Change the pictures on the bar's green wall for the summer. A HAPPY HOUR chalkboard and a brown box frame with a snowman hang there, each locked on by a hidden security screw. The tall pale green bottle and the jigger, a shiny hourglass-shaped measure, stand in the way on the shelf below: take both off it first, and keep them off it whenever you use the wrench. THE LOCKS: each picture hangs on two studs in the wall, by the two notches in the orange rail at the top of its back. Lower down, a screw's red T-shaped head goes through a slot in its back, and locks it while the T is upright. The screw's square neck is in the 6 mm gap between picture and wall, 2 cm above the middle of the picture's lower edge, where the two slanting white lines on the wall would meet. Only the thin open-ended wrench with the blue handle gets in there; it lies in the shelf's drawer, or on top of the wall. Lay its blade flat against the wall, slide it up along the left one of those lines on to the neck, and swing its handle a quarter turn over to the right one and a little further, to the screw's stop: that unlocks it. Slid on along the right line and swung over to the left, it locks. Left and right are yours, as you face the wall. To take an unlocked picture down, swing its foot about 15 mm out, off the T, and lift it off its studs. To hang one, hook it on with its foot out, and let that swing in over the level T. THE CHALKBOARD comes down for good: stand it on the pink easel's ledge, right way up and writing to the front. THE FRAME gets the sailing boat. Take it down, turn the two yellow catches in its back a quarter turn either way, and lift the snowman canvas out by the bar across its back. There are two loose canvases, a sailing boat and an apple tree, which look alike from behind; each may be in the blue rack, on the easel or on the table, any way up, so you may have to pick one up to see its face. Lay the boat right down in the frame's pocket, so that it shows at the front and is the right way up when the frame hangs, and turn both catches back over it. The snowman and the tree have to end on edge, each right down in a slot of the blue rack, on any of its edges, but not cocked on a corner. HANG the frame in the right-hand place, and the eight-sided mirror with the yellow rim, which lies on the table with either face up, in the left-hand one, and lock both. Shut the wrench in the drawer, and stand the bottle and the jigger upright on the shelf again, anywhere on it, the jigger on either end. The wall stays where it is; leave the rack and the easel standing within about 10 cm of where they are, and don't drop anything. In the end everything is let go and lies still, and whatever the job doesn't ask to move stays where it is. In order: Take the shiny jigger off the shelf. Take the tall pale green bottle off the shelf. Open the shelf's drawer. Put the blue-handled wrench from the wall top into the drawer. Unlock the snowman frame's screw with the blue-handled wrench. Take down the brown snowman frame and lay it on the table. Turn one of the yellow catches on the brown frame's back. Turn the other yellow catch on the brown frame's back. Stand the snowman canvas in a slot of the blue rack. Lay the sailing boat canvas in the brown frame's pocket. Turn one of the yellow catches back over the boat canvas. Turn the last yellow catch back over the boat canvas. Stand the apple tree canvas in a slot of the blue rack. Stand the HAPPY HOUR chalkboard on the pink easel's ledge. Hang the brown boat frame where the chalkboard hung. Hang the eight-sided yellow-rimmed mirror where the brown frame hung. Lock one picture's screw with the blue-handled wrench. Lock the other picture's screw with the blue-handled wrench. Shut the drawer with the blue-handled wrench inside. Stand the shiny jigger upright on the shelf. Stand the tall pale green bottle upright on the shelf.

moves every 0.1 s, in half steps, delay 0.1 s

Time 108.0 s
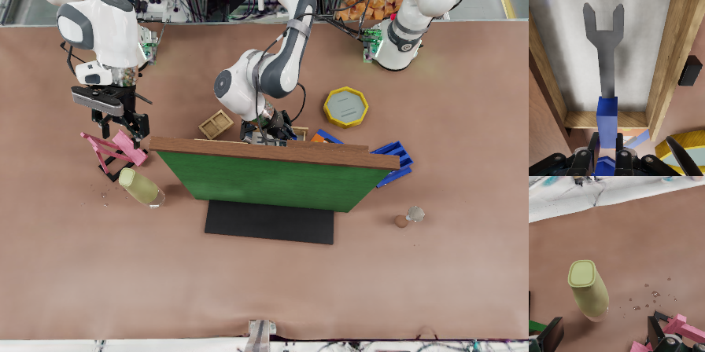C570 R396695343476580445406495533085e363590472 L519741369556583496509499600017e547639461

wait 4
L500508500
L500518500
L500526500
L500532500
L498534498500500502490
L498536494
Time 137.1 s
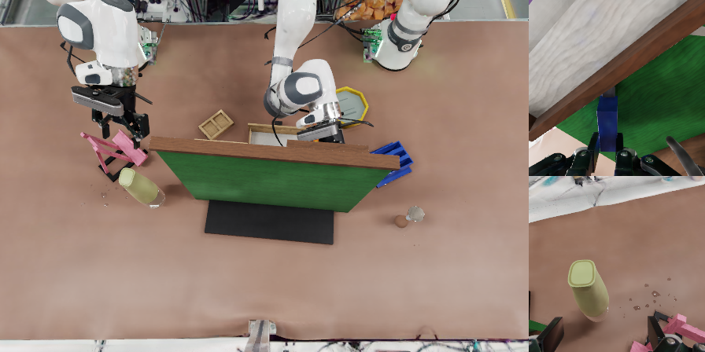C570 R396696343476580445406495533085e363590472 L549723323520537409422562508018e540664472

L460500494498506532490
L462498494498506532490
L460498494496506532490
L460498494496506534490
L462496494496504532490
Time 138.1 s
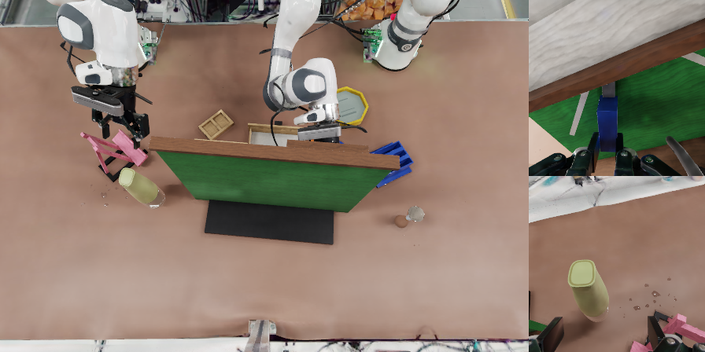C570 R396696343476580445406495533085e363590472 L543727324510543410409540509017e542655471

L464490492496504530490
L464488492496504532490
L464488490496504532490e516446490
L466486490496504532490
L468486492496504530490
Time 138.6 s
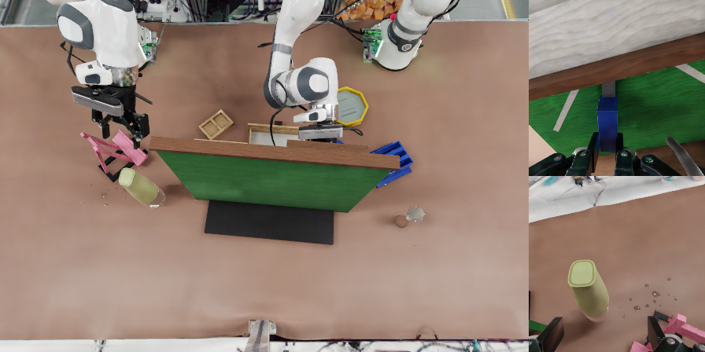C570 R396696343476580445406495533085e363590472 L538728324503545411404525510017e543648470

L468484492498504530490
L470484492496502528490
L470484490496502530490
L470482490496502530490
L470482490496502530490
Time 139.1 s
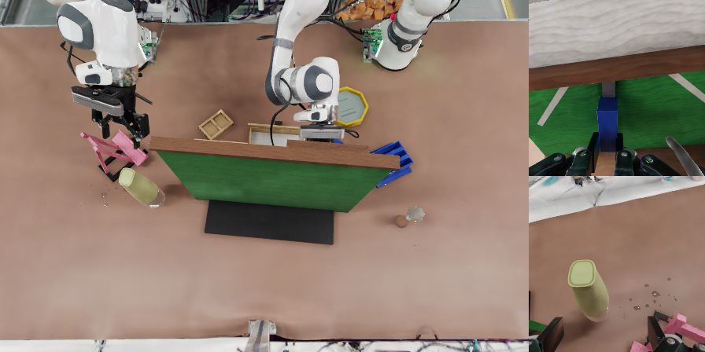C570 R396696343476580445406495533085e363590472 L535729325497547412401513511017e546642468

L470482490496500530490
L470482490496500530490
L472482490496500530490
L472480490496500530490
L474480490496500530490
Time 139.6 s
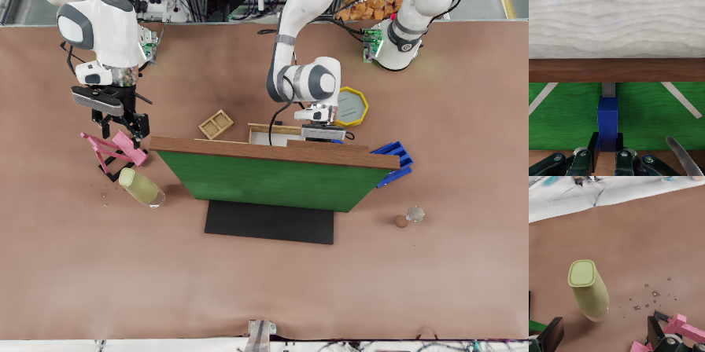C570 R396696343476580445406495533085e363590472 L530729325490547412401498510017e548636466

L476480490496500528490
L476480490496500528490e534444472
L476480490496500530490e538442468
L476480490496500528490
L478480490496500528490
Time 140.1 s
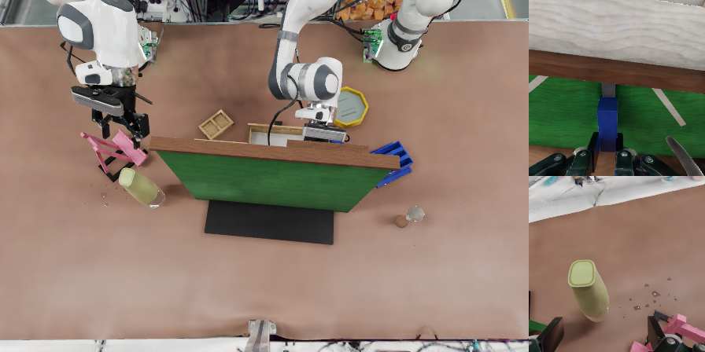C570 R396696343476580445406495533085e363590472 L527729325484546413402486510017e551630463

L478480490496500528490
L480480490496500526490
L480480490496498526490e538454468
L482480492496500526490e540456466
L482480492496500526490
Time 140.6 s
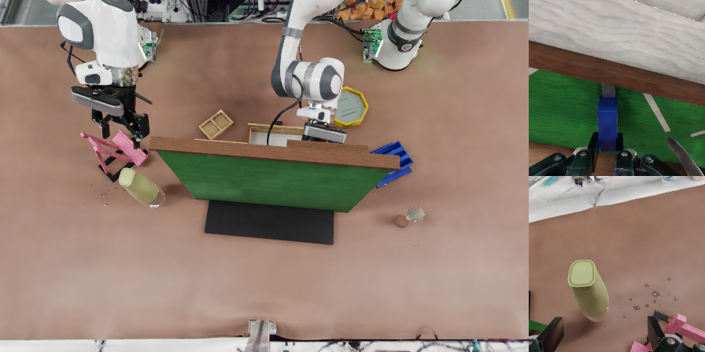C570 R396696343476580445406495533085e363590472 L522728325477544413405471510017e556624459

L482480494498498526490
L482480494498498526490
L484482494498498524490
L486482494496500524490e536468472
L486482494496500524490e536468470
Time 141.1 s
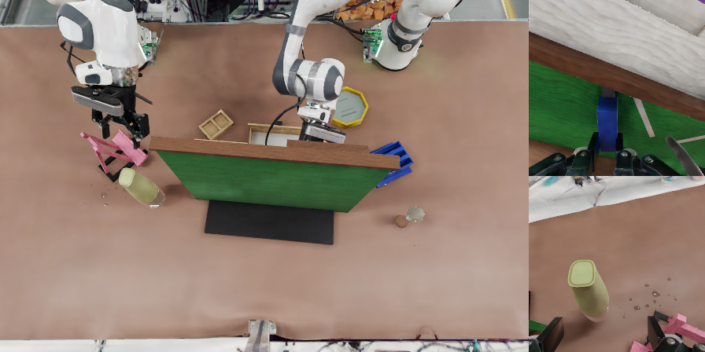C570 R396696343476580445406495533085e363590472 L519726325473542413409459509017e560620455

L488482496498500524490
L488482498500500524490
L488482500500500524490
L490484498498500522490
L490484498498500522490
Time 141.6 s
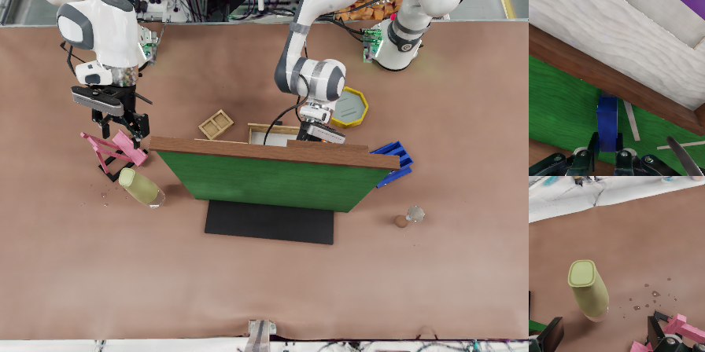C570 R396696343476580445406495533085e363590472 L515725325468539414415448508017e564617452

L490484498498500522490e528480478
L492484498498500522490e530480478
L492484500498500522490
L492484500500500522490
L492486502500500522490
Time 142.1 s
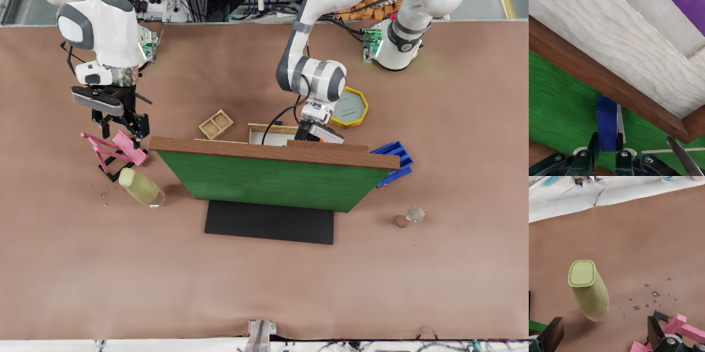C570 R396696343476580445406495533085e363590472 L512722325463535414423436507017e567615449

L492486502498500522490
L492486502498500522490
L496488502498500518490
L496488502500502518490
L496488502500502520490e524486484
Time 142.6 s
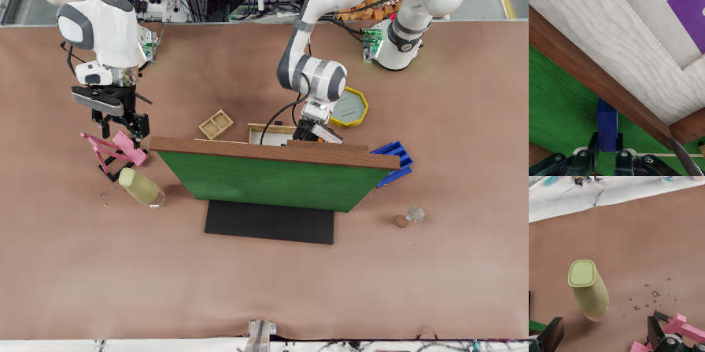C570 R396696343476580445406495533085e363590472 L509720325459531414432427507017e568613448

L498490502500500516490
L498490504500500516490
L498488504500500518490
L498490504498500516490
L498490504498500516490
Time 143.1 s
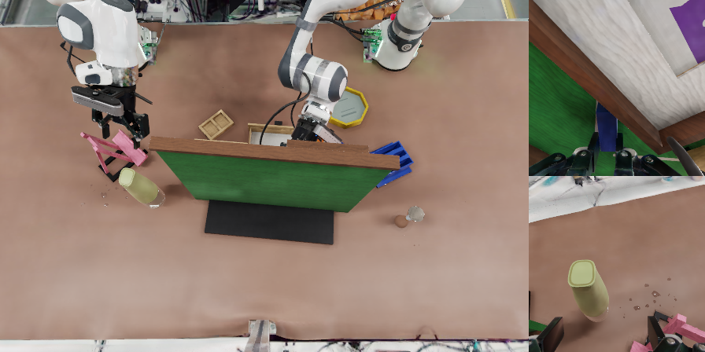C570 R396696343476580445406495533085e363590472 L507718325456527414439421506017e570612447

L498486504500500520490
L498488506500500518490
L496484506500500520490
L494480506500500524490
L494480506500500524490
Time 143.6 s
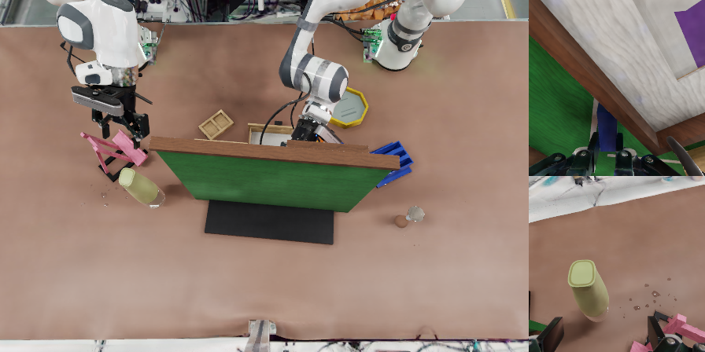C570 R396696343476580445406495533085e363590472 L506717325455525415443418506017e570612446

L494482506500498522490
L496482506500498518490
L496484504502498516490
L496484504502498516490
L496484504502498516490
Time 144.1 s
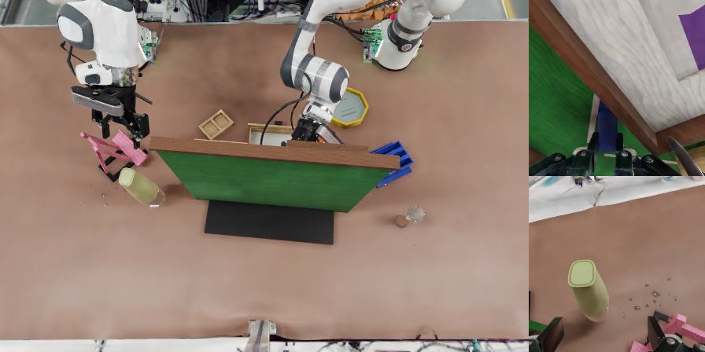C570 R396696343476580445406495533085e363590472 L506716325454523415446416506018e571612446

L496484504500498514490
L498486504500500508490
L498488502
L498490502
L498490500
